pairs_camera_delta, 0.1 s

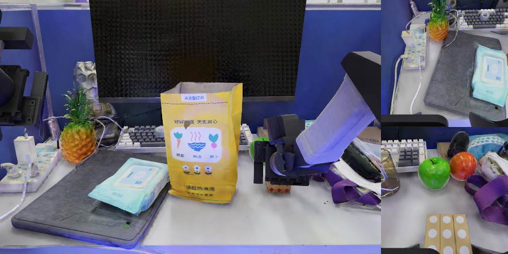R 221 137 838, 14 13 98, 99 2 -15, 74. L -305 16 586, -1 35 94, 100 1 0, 72. Camera 450, 0 -94 -35

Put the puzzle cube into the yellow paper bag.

R: position x=+2 y=-15 z=+10 rotation rx=+2.1 ry=-0.7 rz=+0.4 | L: position x=+0 y=+0 z=+0 grip=+1
